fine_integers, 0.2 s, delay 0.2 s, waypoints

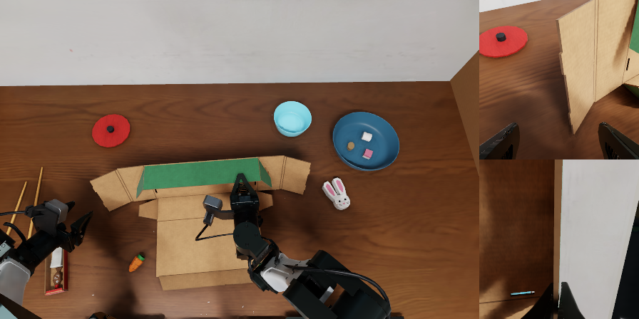R 358 -51 153, 100 6 -7, 7 1 100, 3. L 292 359 113, 80 -42 -44, -46 -89 0, 54. Camera 78 -32 896, 41 -2 -91, -2 -100 1
35754,-5122,15302,12217,13123,12120,341,29244,35884,11275,23960,-5873,14966,5434

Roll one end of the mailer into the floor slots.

34983,-6182,15463,12444,12847,11828,0,28843,35941,9323,23335,-5867,15424,5514
